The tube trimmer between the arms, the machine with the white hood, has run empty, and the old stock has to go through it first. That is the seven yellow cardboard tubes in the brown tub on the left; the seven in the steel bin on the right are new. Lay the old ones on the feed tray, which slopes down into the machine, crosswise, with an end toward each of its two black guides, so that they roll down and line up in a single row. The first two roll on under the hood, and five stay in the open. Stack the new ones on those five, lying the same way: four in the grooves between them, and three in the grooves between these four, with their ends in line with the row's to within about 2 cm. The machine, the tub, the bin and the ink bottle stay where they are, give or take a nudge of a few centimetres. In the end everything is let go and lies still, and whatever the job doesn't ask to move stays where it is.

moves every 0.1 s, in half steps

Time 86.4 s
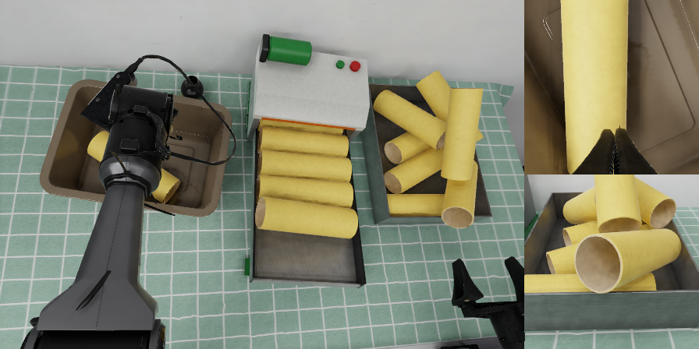C570 R620648265497528596600498504100 L474654308487598517552493585000

L564486466505498488500
L570486462507498488500
L583482453509498486500
L566488466505500488500
L564488464505498488500
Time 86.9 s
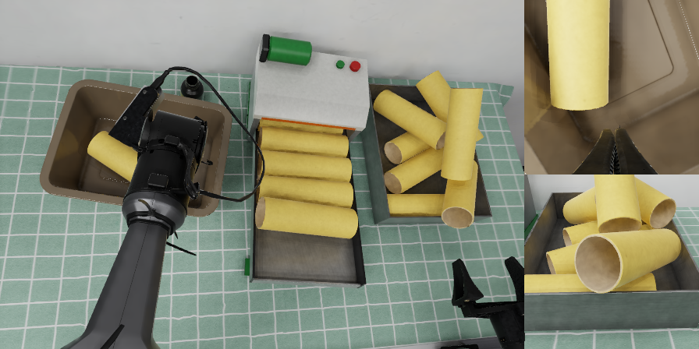C570 R620648265497528596600498504100 L486650302492597522550484585000

L568488460505498488500
L581484451507498486500
L562490463505500490500
L562490461505498488500
L569490458505498488500
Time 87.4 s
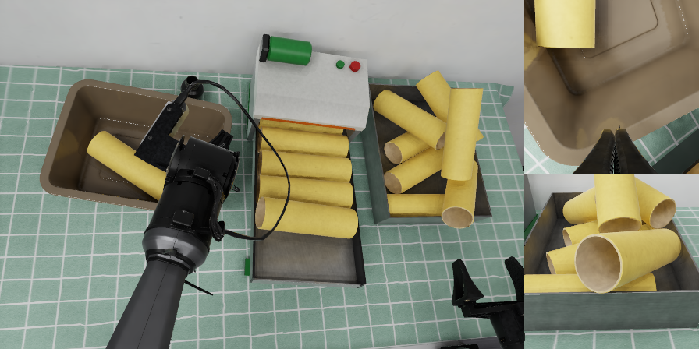C570 R620648265497528596600498504100 L497646296498596528548476585000

L579486450507498486500
L585486449507498486500
L583486449507498486500
L556494463504500492500
L544500468
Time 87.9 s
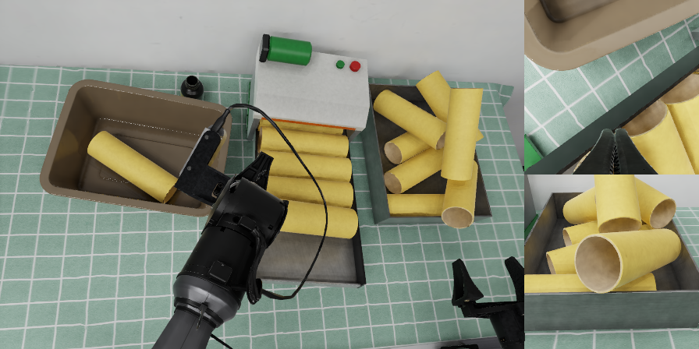C570 R620648265497528596600498504100 L513642288506594533544468584000

L540506470500500498500
L531518476
L519528481
L507530488
L503530490
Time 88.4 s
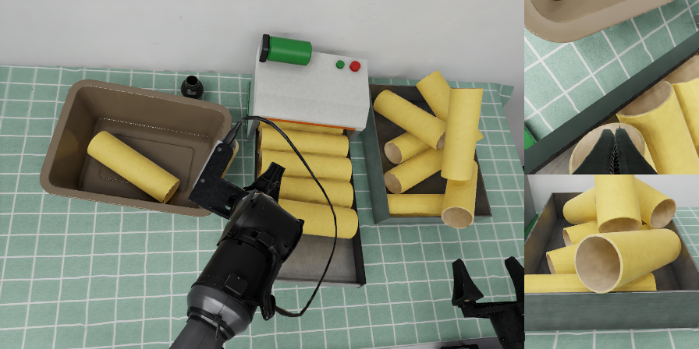C570 R620648265497528596600498504100 L517644286507594535543466584000

L503528490
L503526490
L507522490
L511518491
L515516491
